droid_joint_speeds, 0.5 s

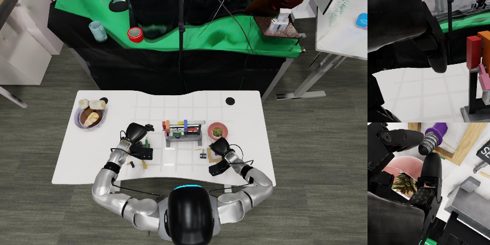R joints -28 -64 66 4 -35 8 -16, 289 -188 48, 12 -12 -99, 71 70 0, 16, tips -8 76 126, 1 102 124, -44 50 62. L joints -50 71 -63 10 2 -11 9, 349 164 187, 9 -26 -96, -70 68 -24, 74, tips -18 -42 127, -21 -129 126, -52 -47 58. Camera 1 3 1077, 42 -2 -91, -8 -100 -2

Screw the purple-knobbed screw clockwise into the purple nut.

[-0.03, -0.17, -0.07, -0.23, 0.07, 0.02, 0.12, 0.98, 0.000, 0.000, 0.000, 0.000, 0.000, 0.000, 0.000, 0.000, 0.000, 0.00, 0.00, 0.00, 0.00, 0.00, 0.00, 0.00, 0.21, 0.000, 0.000, 0.000, 0.000, 0.000, 0.000, 0.000, 0.000, 0.000]
